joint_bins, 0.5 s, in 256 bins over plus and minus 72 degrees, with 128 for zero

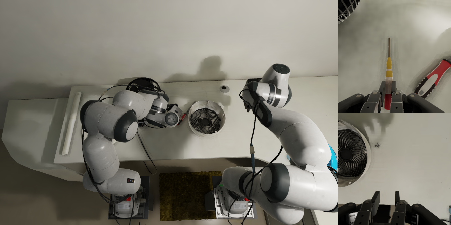R joints -2 -26 -10 -144 -5 118 -11, 389 -405 293, 0 0 -100, 2 -100 0, 30. L joints -5 17 -22 -141 85 161 -115, 437 62 55, 40 5 -91, 14 -99 1, 14. Camera -136 37 1275, 46 2 -89, 0 -100 -2

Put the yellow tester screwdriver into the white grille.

128 128 128 128 128 128 128 84 122 109 110 131 62 113 171 0
